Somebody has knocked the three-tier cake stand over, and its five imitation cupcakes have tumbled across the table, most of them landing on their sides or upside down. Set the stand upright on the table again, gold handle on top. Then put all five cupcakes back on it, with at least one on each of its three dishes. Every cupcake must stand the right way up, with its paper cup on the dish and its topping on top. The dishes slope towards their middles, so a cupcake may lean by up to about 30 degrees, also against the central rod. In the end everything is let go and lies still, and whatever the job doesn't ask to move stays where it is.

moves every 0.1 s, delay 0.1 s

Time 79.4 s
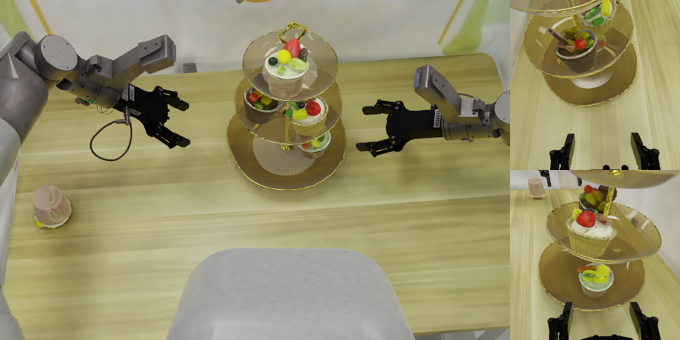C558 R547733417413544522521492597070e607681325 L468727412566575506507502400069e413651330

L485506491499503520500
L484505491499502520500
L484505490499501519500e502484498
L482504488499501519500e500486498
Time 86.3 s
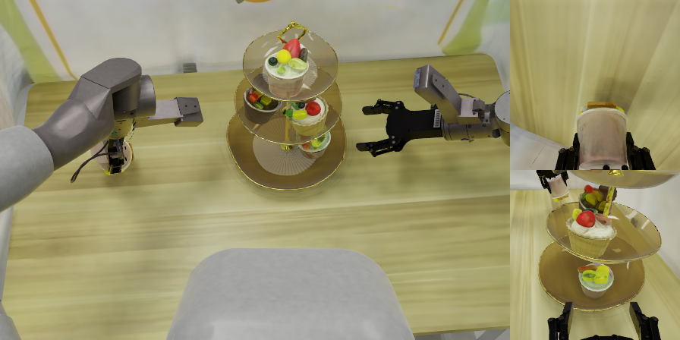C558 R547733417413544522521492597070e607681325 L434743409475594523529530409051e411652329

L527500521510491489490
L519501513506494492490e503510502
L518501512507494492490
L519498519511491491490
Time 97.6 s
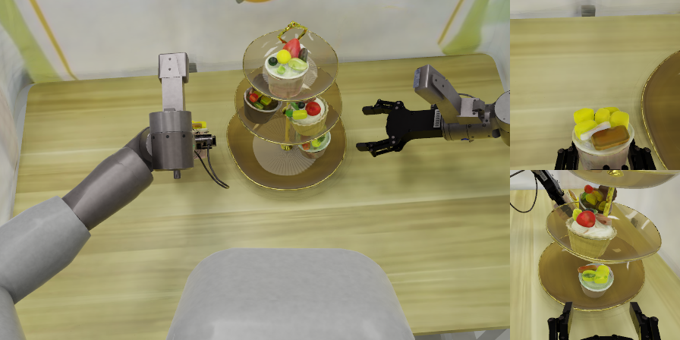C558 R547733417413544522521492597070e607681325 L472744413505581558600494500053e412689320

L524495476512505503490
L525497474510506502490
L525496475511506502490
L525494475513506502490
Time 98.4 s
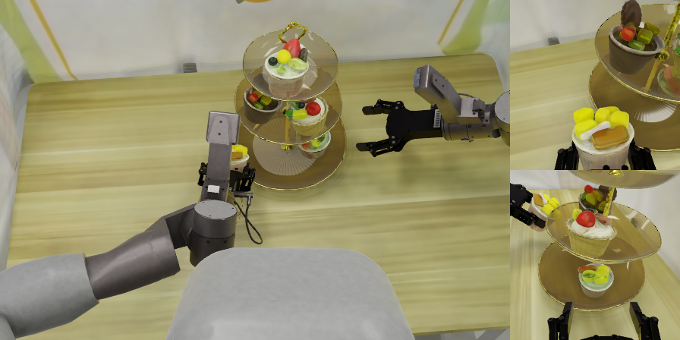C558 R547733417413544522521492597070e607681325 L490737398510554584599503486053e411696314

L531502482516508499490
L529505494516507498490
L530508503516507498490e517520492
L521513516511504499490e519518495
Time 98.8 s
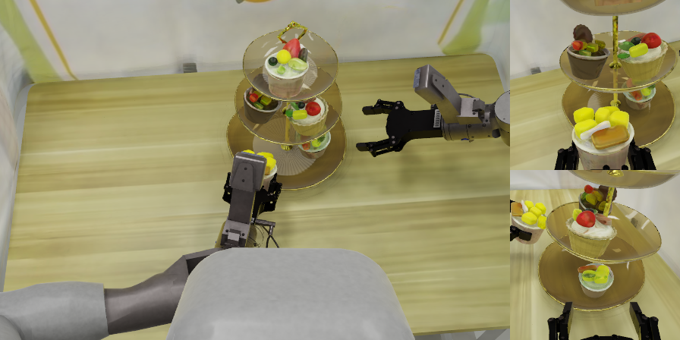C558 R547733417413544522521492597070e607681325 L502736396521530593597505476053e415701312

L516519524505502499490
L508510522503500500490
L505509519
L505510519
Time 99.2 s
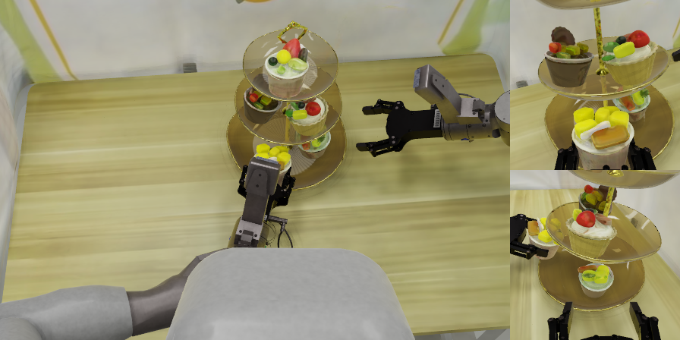C558 R547733417413544522521492597070e607681325 L507742403523526594597506475053e421704312

L503510519
L503508516
L503506513
L502505511
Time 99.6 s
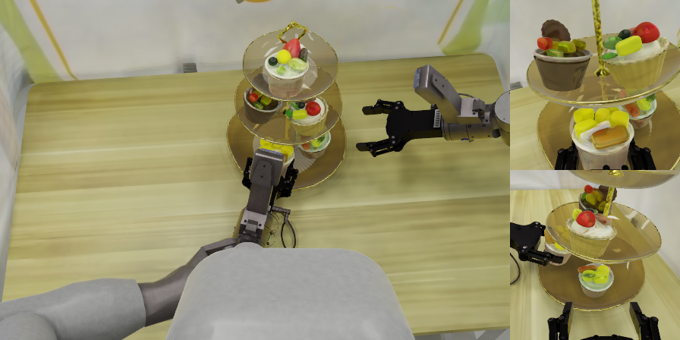C558 R547733417413544522521492597070e607681325 L508745410523526594597506475053e425705314

L502504509
L501502506
L501502505
L501503505
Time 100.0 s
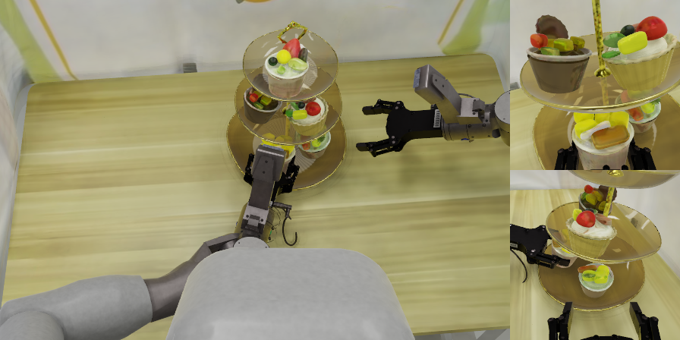C558 R547733417413544522521492597070e607681325 L509747412523526594597506475053e427705315

L502504506
L502504506
L501502504
hold
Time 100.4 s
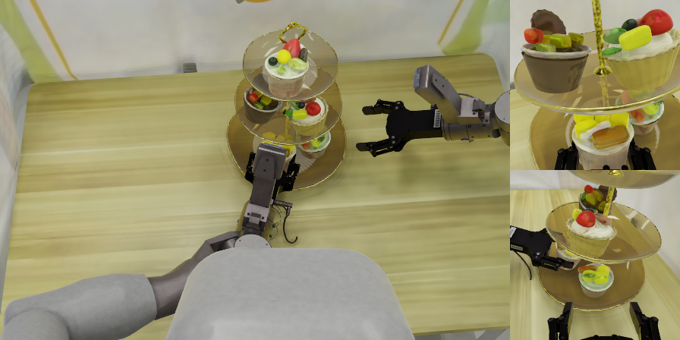C558 R547733417413544522521492597070e607681325 L509749414523526594597506475053e429705315

Le501504497
Le501504497
hold
hold
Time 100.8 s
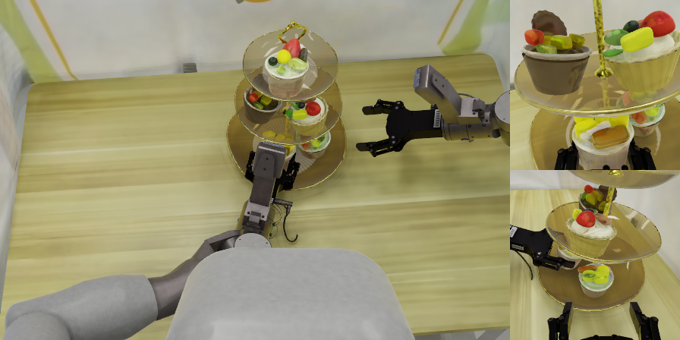C558 R547733417413544522521492597070e607681325 L509748414523526594597506475053e429706314

hold
hold
L500500500500500500518
L500500499500500500518
L500500499500500500515
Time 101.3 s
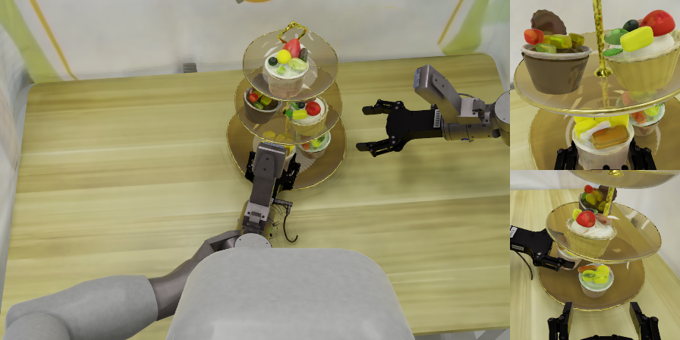C558 R547733417413544522521492597070e607681325 L509748414523526594597506475066e429706314

L500500498
L498498492
L496497487
L494495476
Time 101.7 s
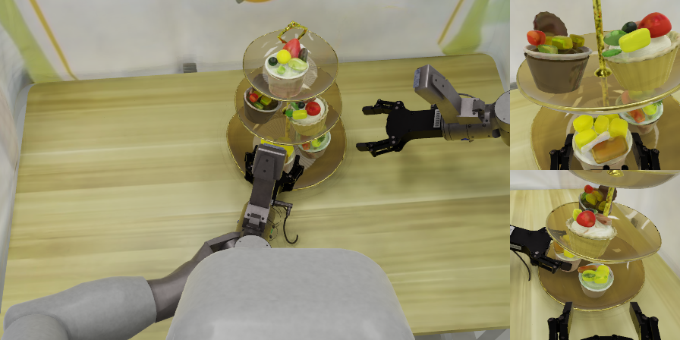C558 R547733417413544522521492597070e607681325 L509747412522525594597506475069e427706313

L492493468
L494493468
L495494473
L494489473
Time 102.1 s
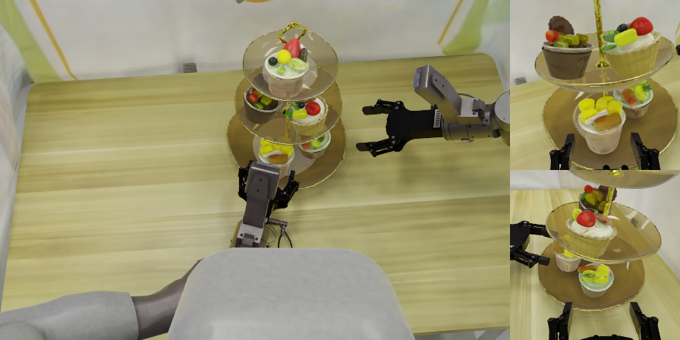C558 R547733417413544522521492597070e607681325 L506744401522525594597506475069e421707309

L493484470e483503485
L495480474e485503485
L495480479
L497486489
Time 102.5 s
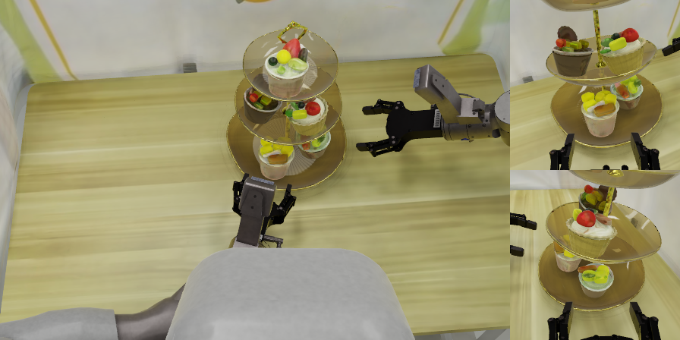C558 R547733417413544522521492597070e607681325 L504737391522526594597506475069e416707305

L499495496
hold
hold
hold
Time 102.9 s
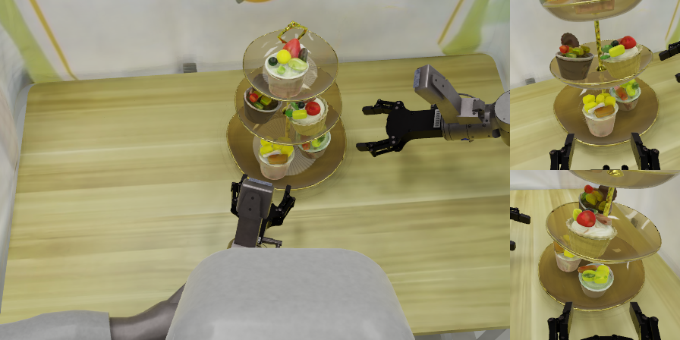C558 R547733417413544522521492597070e607681325 L504735390523525594597506475069e414707305

hold
hold
hold
hold
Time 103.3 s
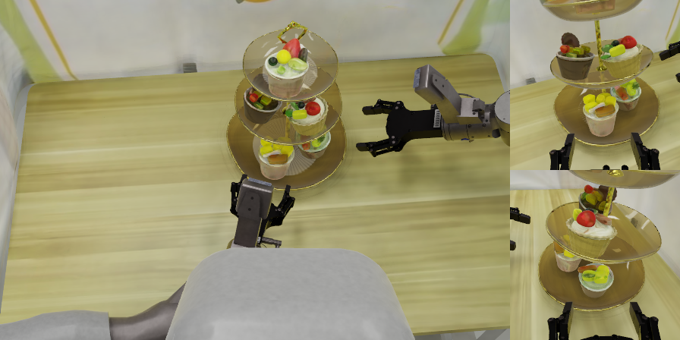C558 R547733417413544522521492597070e607681325 L503736390523526594597506475069e414707305

hold
hold
hold
hold
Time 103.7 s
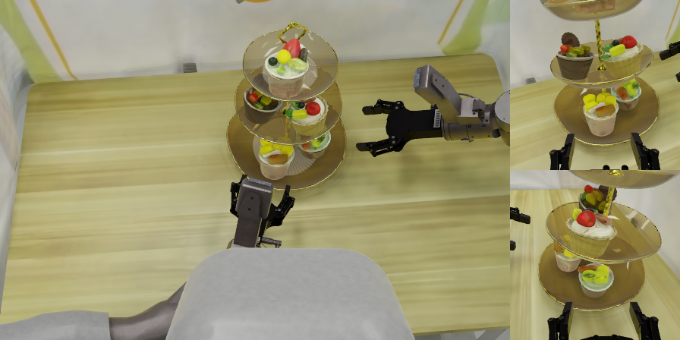C558 R547733417413544522521492597070e607681325 L503736390523526594597506475069e414707305

hold
hold
hold
hold
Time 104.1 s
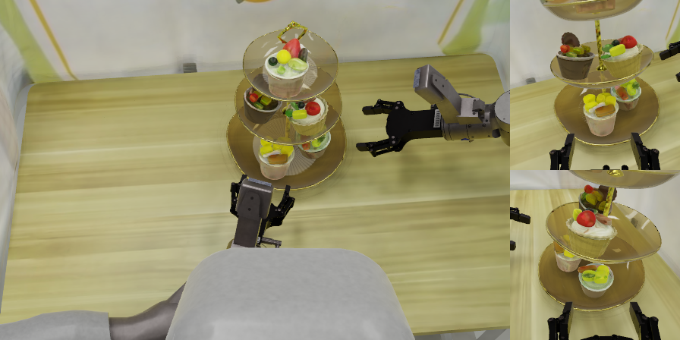C558 R547733417413544522521492597070e607681325 L503736390523526594597506475069e414707305

done
